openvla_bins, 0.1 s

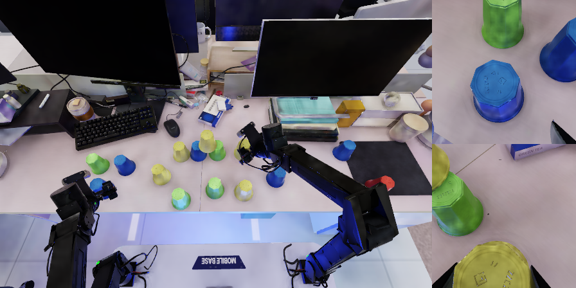R 113 11 820, -47 -8 88, 74 -57 35, 53. L -423 171 723, -33 -15 93, 88 -40 24, 86. Camera 805, 0 -53 -85

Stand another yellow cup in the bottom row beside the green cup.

122 124 135 128 128 128 114 125 127 138 128 128 128 255
